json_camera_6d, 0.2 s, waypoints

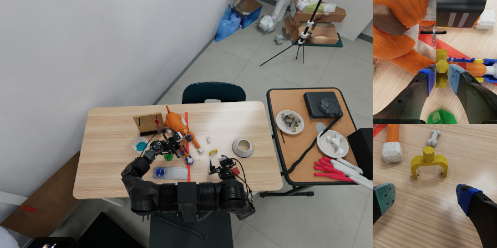R 177 202 1290, -32 -58 75, 94 -32 15, 69. L -37 121 1288, 58 0 82, 55 74 -38, 13. Camera 1276, -1 -46 -89
{"right": {"position": [0.177, 0.202, 1.290], "rotation": [-0.149, -0.747, -0.648, 0.936, -0.317, 0.150], "gripper": 0.069}, "left": {"position": [-0.037, 0.121, 1.288], "rotation": [0.609, -0.668, -0.428, 0.546, 0.745, -0.384], "gripper": 0.013}}

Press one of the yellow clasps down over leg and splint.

{"right": {"position": [0.177, 0.202, 1.290], "rotation": [-0.141, -0.741, -0.656, 0.934, -0.320, 0.160], "gripper": 0.070}, "left": {"position": [-0.036, 0.127, 1.291], "rotation": [0.621, -0.656, -0.428, 0.527, 0.754, -0.393], "gripper": 0.000}}
